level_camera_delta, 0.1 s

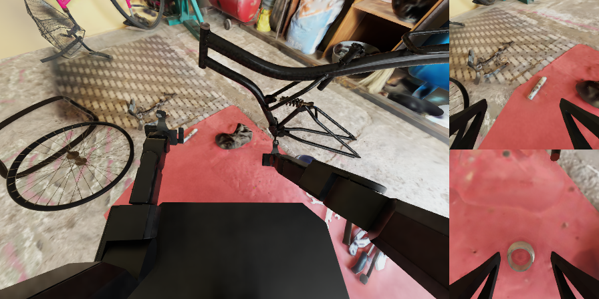R 264 749 354, 5 90 43, 100 -1 -8, 68. L -248 507 393, -10 51 85, 99 16 2, 99. Base. Camera 770, 0 87 49, 100 0 0

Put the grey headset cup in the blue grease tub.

R501501500500500500501 L500500500 B500500500
